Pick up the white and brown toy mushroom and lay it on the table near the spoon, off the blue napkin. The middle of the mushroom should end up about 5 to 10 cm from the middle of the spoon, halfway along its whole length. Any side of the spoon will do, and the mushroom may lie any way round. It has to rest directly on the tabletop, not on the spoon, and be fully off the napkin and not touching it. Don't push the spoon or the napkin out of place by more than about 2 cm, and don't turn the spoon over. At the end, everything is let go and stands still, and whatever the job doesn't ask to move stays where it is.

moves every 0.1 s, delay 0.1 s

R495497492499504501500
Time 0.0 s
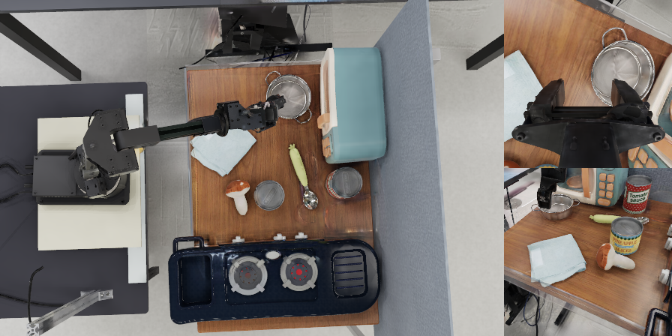C585 R505775305509595530590480538051

R489492481498509502500
R486489472497513503500
R485485465495515503500
R490489471496512502500
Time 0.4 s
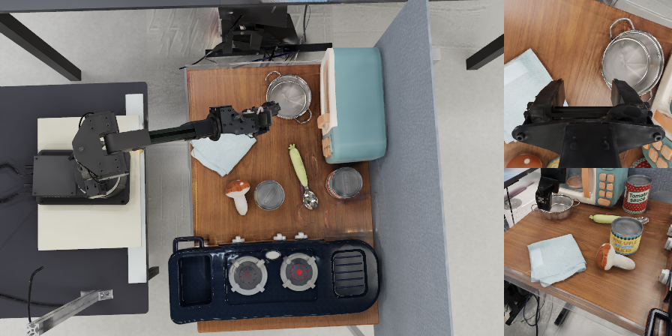C585 R501773298510596525595484525051

R489490471497512503500
R486491465496515504500
R488492471497512502500
R489492469497512502500
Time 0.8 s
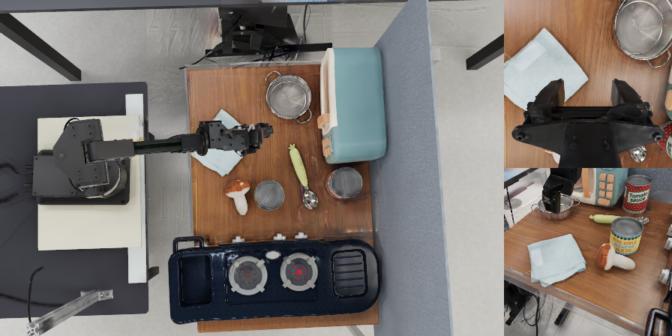C585 R497770288510597521599488510051

R487493464496514504500
R490495470496512503500
R490495469496513503500
R488496464496515504500
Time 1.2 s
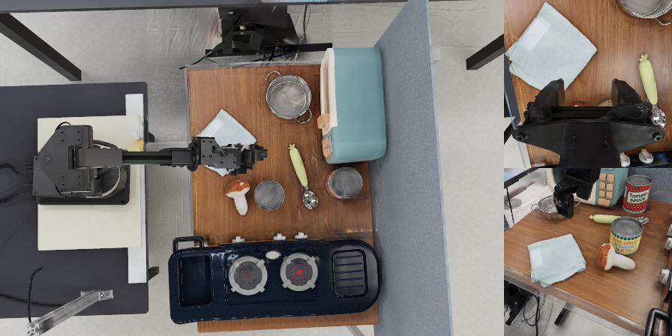C585 R494768278508599515600492496051

R490497469497512503500
R490499468497513503500
R489502463496515504500
R490502470496512504500
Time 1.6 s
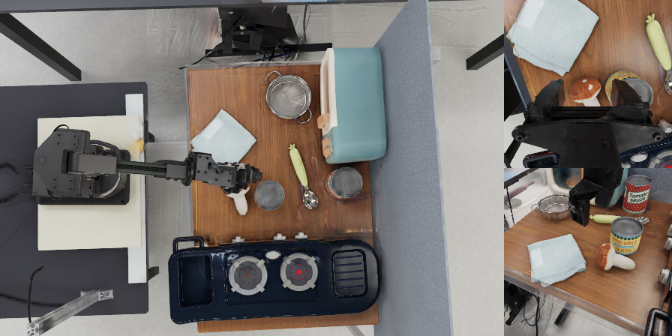C585 R491768266507599509598495479051

R492506470497513504500
R493509469497514504500
R494509471497513504500
R497513480498508503500
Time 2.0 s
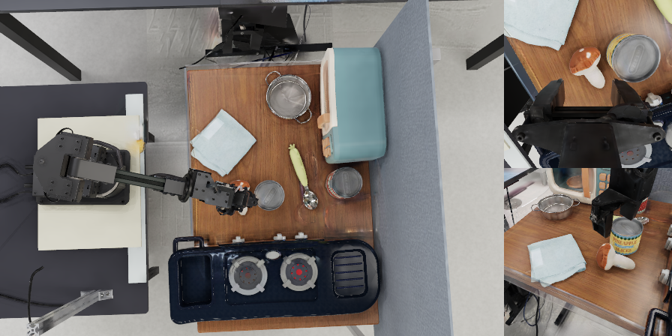C585 R490770256504600505593498464051

R500514487499503502500
R502513489
R501511490
R500509492
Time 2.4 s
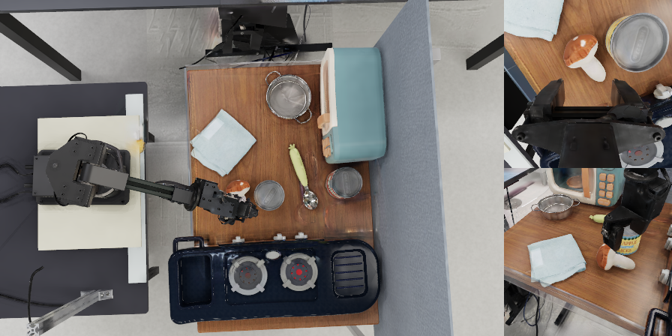C585 R490776253502600505592500461051

R500507493
R500506493
R501506493
R500506492
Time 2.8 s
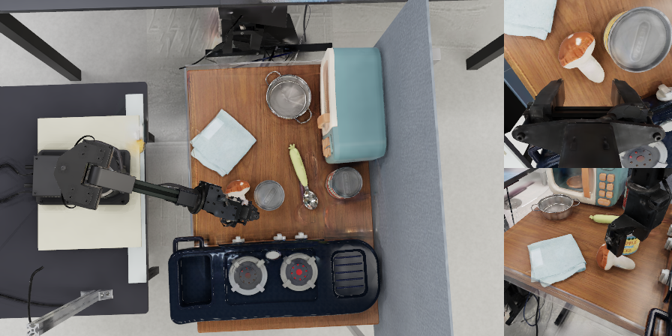C585 R491779252502600505592500460051

R500504493
R499501494
R499500496
R499499496
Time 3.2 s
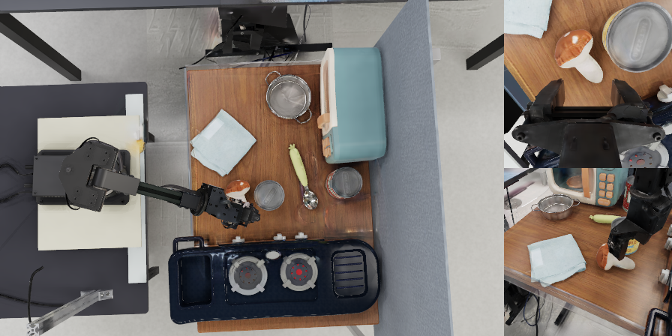C585 R491780251501600505592500460051

R499499495
R499499496
R499499497
R500499498
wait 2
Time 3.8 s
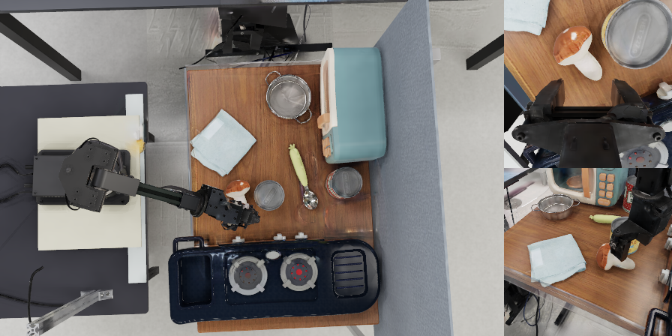C585 R491780250501600504592500460051

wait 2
R500502500
R499505500
R499508500
R498509500
R498510501
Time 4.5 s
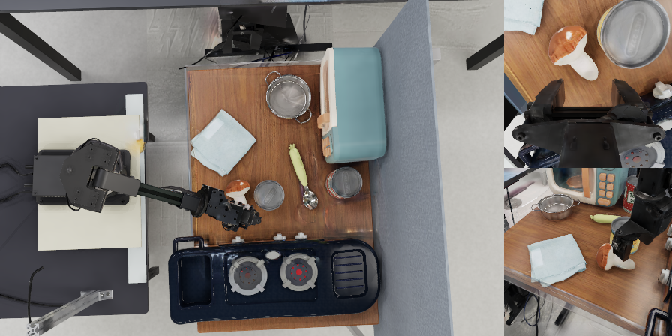C585 R492781249504600503592498460051

R497510500
R496508500
R497508501
R497508501
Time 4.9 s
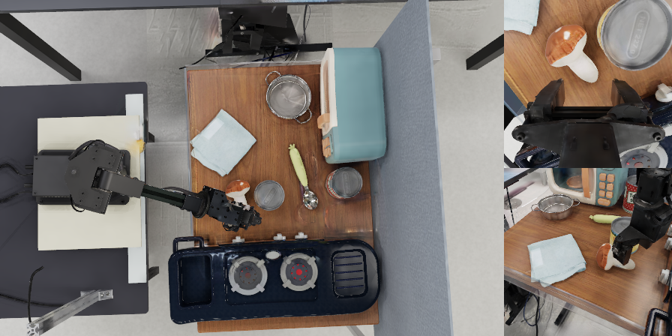C585 R493784249504600503592498460051

R497510501
R497510501
R497511501
R497511501
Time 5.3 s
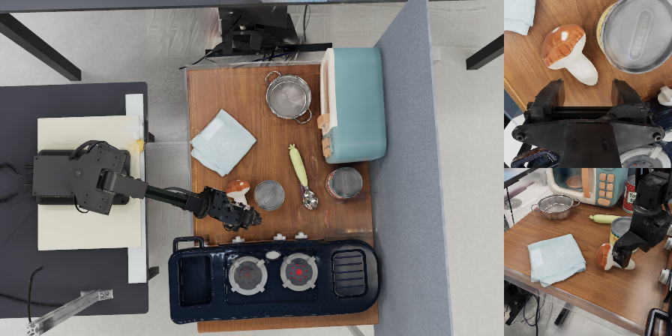C585 R493786249504600503592498460051

R497510501
R496511502
R496510501
R497510501
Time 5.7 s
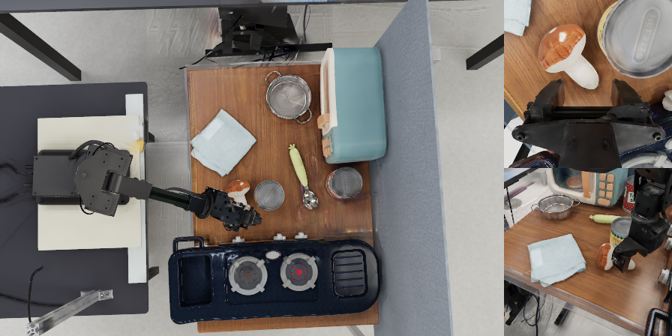C585 R492789249504600503592498460051

R497510502
R497510502
R497511502
R497510501
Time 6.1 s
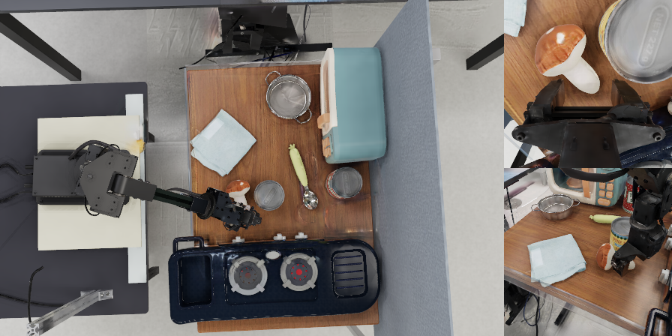C585 R493792249504600503592497460051

R497510501
R496510502
R497510502
R497511502
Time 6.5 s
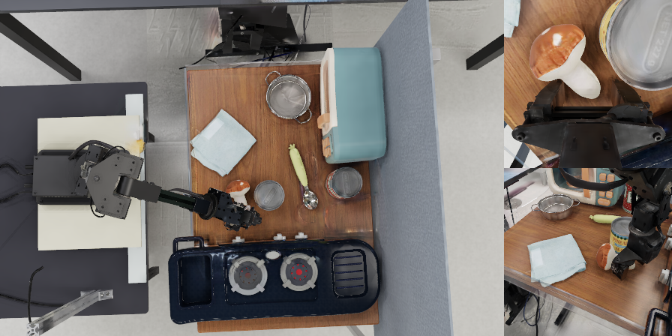C585 R493795249504600503592498460051

R497511502
R500500500500500500500
R500500500
R499503501
R498503501
R498499501
R499494501
R495495499
R491497498
R487498498
R486500499
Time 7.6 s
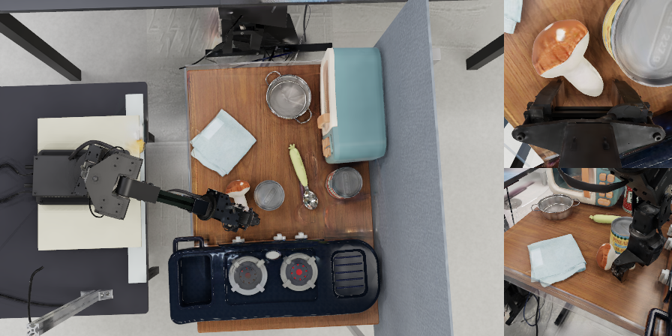C585 R490795248503600503592498460051

R487501500
R490500501
R491499501
R491500501
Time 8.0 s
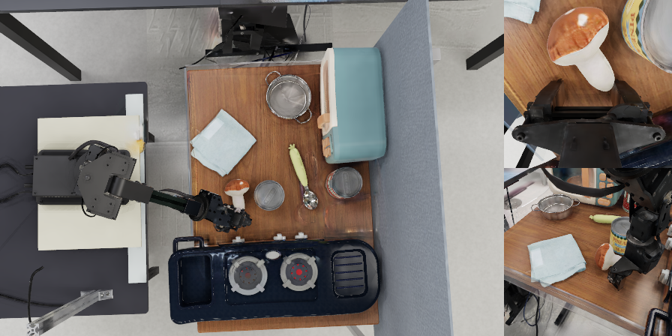C585 R486795248502600503592499460051

R493500501
R493500501
R492500502
R494501502
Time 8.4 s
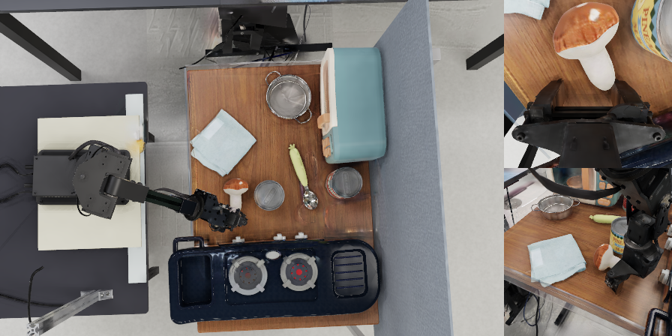C585 R484795248502600503592499460051

R497500501
R498500501
R498501501
R498501501
R498500501
R498500501
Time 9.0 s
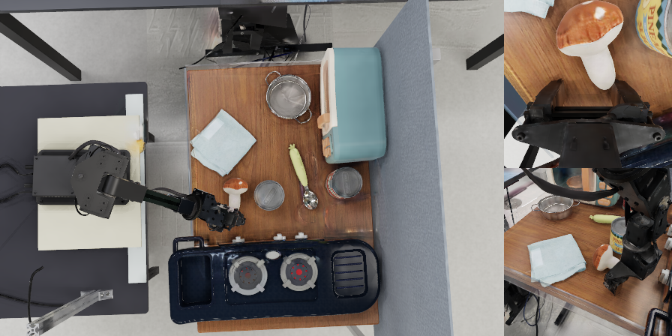C585 R483795249502600503592500460051

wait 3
R505501501500499500500
R511501501500498500500
R513502504
R515501507
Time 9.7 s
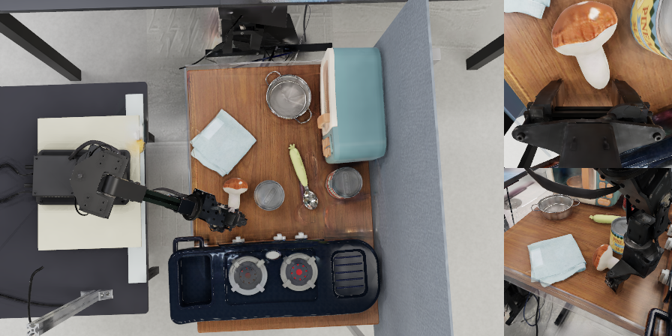C585 R487794248505600502592497461051

R510503512
R506502514
R502501512
R500501510
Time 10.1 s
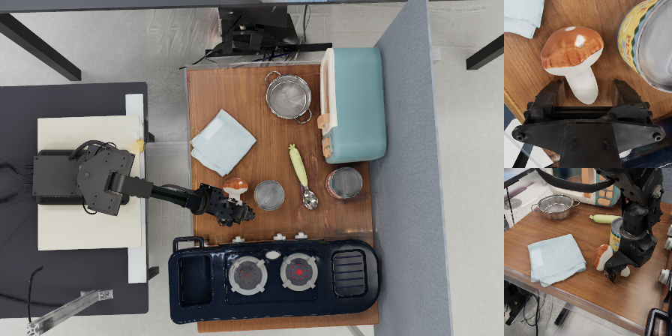C585 R489794252505600502593497462051

R498501507500500501491
R497501505500500501491
R497500504500501501485
R496501503500501501489
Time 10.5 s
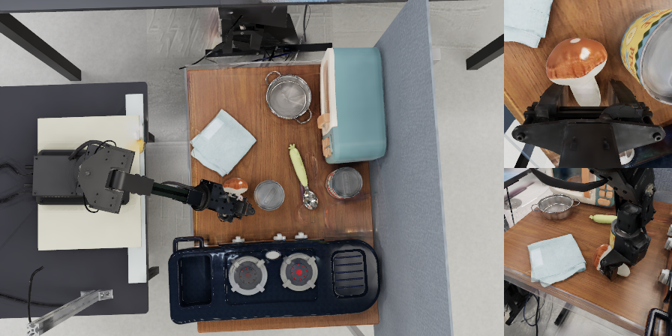C585 R489795254504600503593498462038

R497501502500500501462
R498501502501500501467
R500500502500500500476
R500500501500501500477
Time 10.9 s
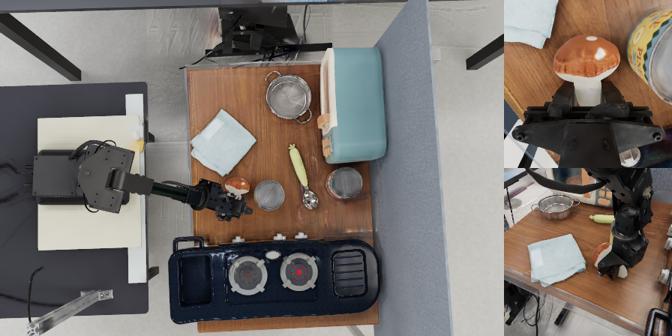C585 R488795254503600503593499462023

R499500502500500501478
R500500501500500501478
R499491502
R498482502
R495472506
R491467510
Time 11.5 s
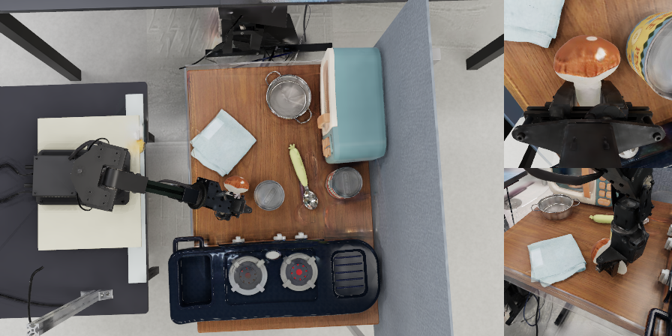C585 R487789255502600503592499462022

R494478507
R499492502
hold
hold
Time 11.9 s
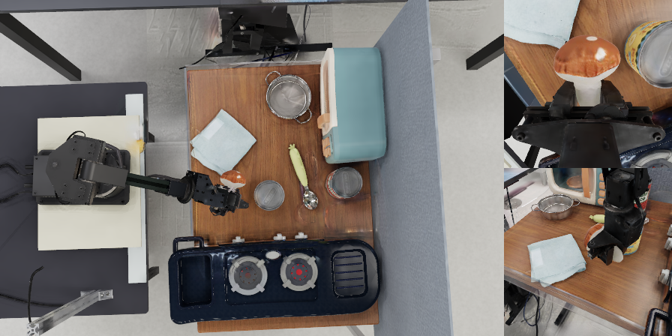C585 R486783257505600503593497462022

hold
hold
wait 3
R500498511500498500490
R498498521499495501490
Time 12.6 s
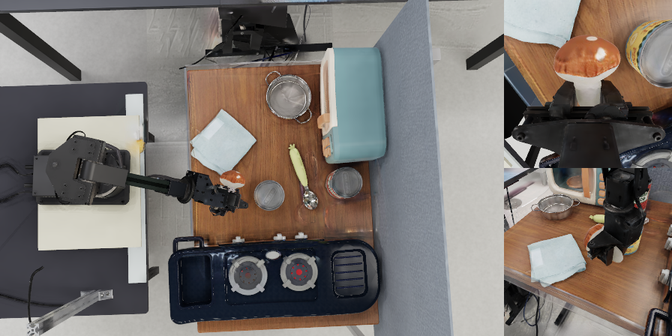C585 R486783258504600503592498462022

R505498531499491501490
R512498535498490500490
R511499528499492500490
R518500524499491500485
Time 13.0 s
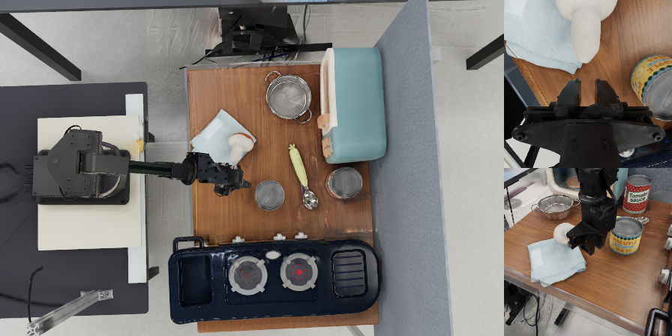C585 R488782269503600501596498472000

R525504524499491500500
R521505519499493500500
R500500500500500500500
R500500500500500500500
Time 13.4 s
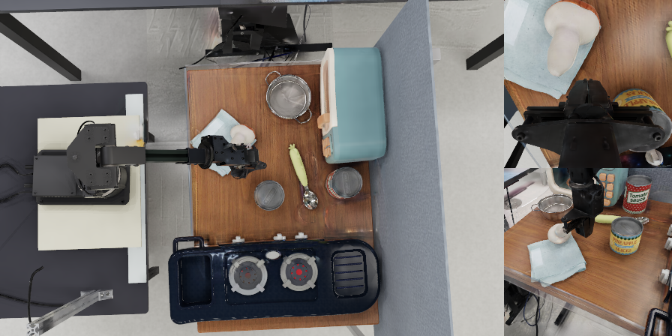C585 R494783275502600500598498480000

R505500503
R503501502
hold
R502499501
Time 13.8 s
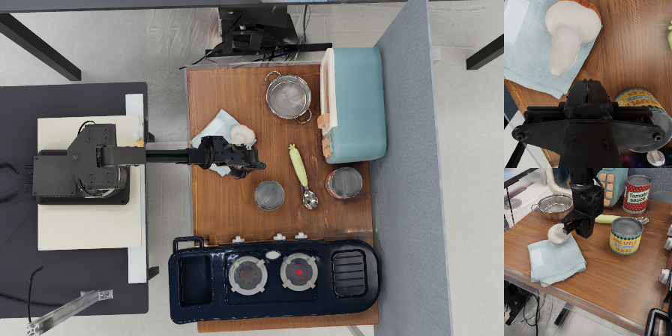C585 R494783275502600500598498479000

R498498499501503499540
R495496498502505499540
R490496495502509499540
R487495493503511498520
R488495491503511498507
